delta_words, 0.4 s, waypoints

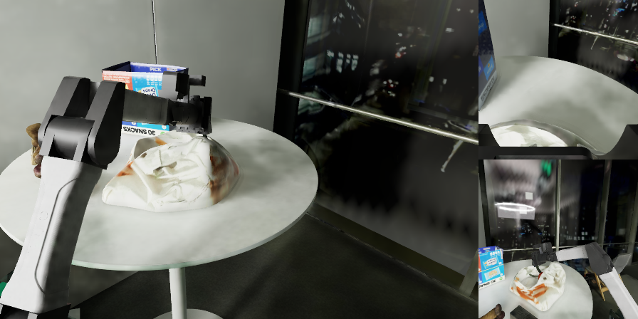R -94 331 889, 32 31 90, 95 -7 -31, 48. Camera 442, 2 43 90, 100 -5 0

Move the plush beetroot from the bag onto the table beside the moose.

R right 2 down 21 near 5 tipnear 2 cw 1 close 1
